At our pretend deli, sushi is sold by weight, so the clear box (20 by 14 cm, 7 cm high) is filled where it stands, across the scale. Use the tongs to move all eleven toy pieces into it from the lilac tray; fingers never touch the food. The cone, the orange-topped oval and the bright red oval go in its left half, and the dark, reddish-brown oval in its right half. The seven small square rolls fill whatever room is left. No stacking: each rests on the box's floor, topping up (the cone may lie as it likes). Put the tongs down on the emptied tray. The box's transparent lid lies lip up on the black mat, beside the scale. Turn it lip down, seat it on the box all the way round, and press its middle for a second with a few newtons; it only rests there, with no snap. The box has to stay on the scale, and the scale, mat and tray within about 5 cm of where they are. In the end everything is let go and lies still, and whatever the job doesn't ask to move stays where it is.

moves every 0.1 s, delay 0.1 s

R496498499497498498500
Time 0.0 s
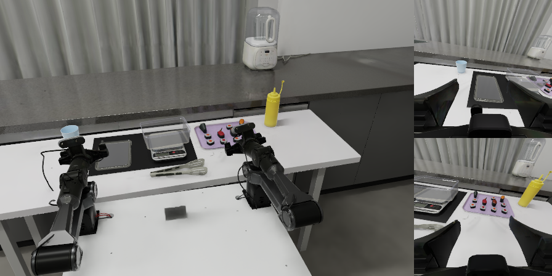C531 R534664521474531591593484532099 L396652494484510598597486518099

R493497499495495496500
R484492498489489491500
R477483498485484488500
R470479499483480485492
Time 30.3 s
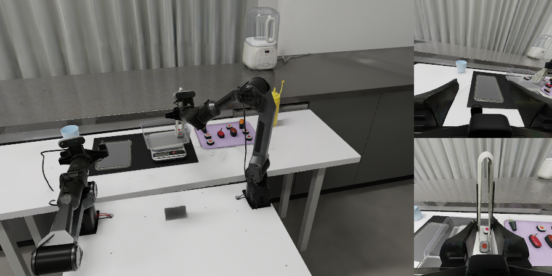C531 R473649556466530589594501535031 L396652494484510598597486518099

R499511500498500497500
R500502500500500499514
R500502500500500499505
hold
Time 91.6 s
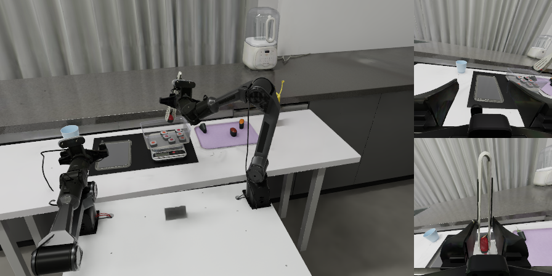C531 R470628551466511593593519532030 L396652494484510598597486518099

R462538493499493487500
R470537496500493487500
R478527497501494489500
R482519497502494492500
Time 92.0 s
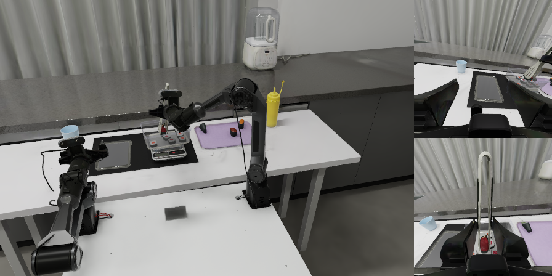C531 R459640549466521592594511532030 L396652494484510598597486518099

R486509497502494494500
R488503498503494496500
R489499498503494497500
R490499497503494497500
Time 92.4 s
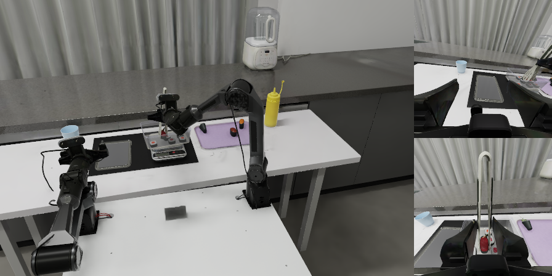C531 R458645549467524591594507532030 L396652494484510598597486518099

R489500497503494497500
R489500497503494497500
R490500498503494497500
R492500498502495498500
R496500498501497499500
hold
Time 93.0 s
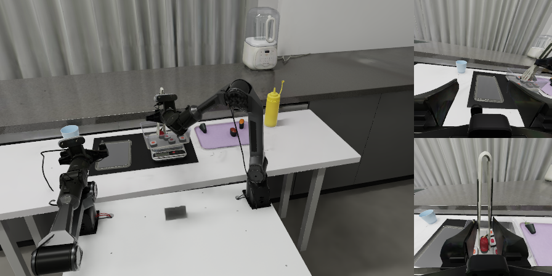C531 R455645548463523590593505537030 L396652494484510598597486518099

hold
R501501500
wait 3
R499506499499500498500
R497511499499500497500
R495520500499500495500
R493527501498500494500
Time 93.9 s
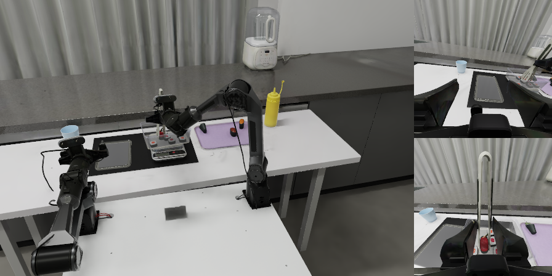C531 R454647548463524590593502538030 L396652494484510598597486518099

R495519501498500496500
R497508500
R498500500500501500514
R499500500500501500506
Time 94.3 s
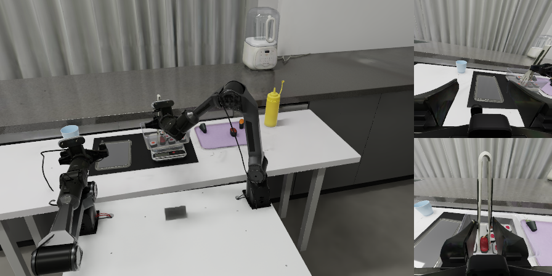C531 R453653548464527589592498538033 L396652494484510598597486518099

hold
R500497501
R500498501
hold
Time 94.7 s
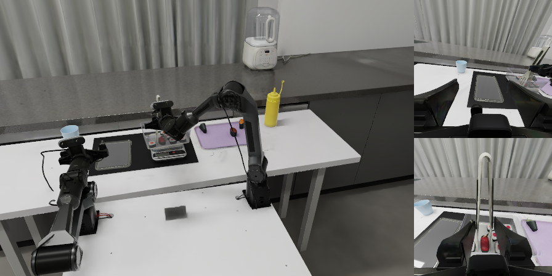C531 R453653548464527589592498538037 L396652494484510598597486518099

hold
R502494500501500502500
R504488500501500503500
R508475499502500506500
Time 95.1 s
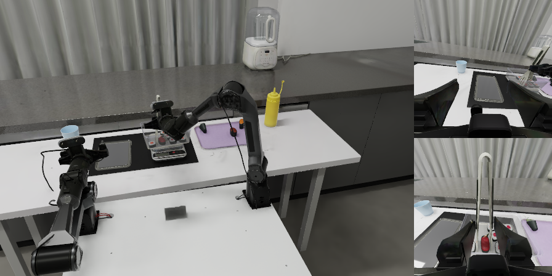C531 R453653548464527589593499538037 L396652494484510598597486518099

R511463498503500509500
R518454499504501511500
R523451500504501512500
R534454506506501511500
